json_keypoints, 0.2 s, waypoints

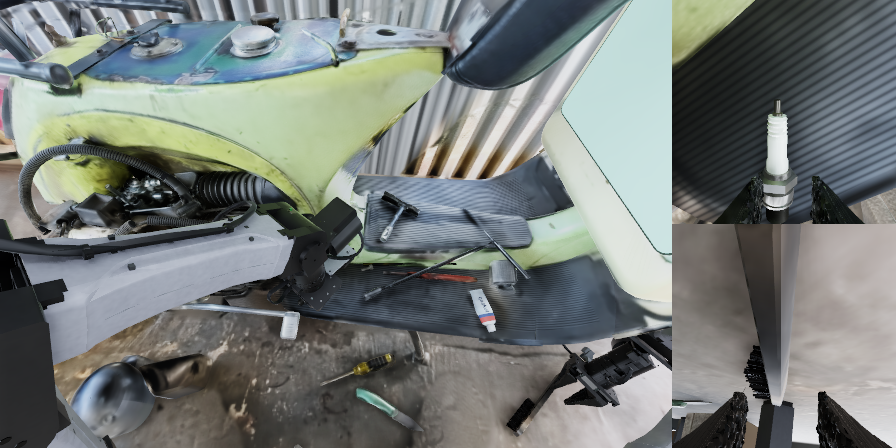R 157 -542 -242, -30 53 -79, -80 -59 -9, 37. L 301 67 43, 20 1 -98, -65 -75 -13, 26. Camera 70 16 553, 61 1 -79, 1 -100 0
{"right": {"points": [192.8, -605.7, -147.0, 180.0, -525.2, -239.5, 134.4, -558.6, -244.9]}, "left": {"points": [277.2, 66.4, 161.0, 286.2, 49.8, 40.3, 315.7, 84.1, 46.4]}}

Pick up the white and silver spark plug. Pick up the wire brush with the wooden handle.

{"right": {"points": [198.4, -606.9, -165.2, 187.5, -529.9, -260.7, 143.1, -562.8, -266.1]}, "left": {"points": [284.7, 66.1, 148.8, 297.2, 47.7, 28.8, 326.1, 81.6, 35.0]}}
